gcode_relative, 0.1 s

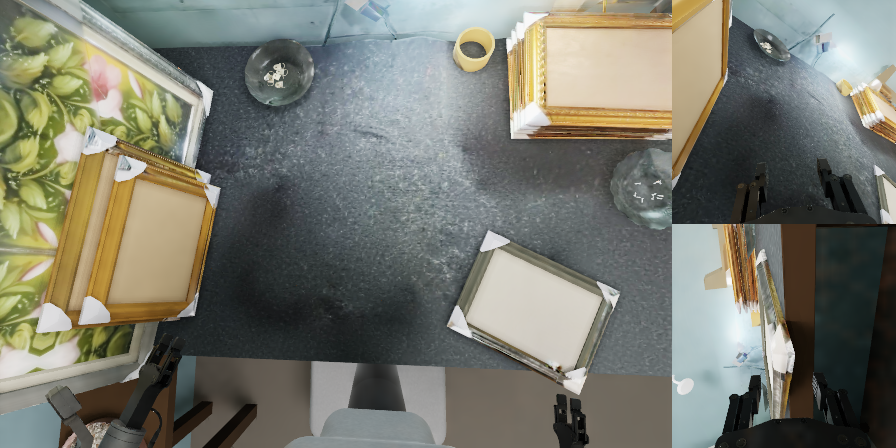R 37 -405 11, 99 -7 -15, -15 2 -99, 50. L 166 373 227, 90 -27 -34, 1 -78 63, 48. Camera 298 4 880, 13 11 -99, 2 -99 -11

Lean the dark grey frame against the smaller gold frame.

T2 G91 G1 X4.4 Y-10.7 Z0.3 A-3.7 B1.1 C-1.1 S49.8
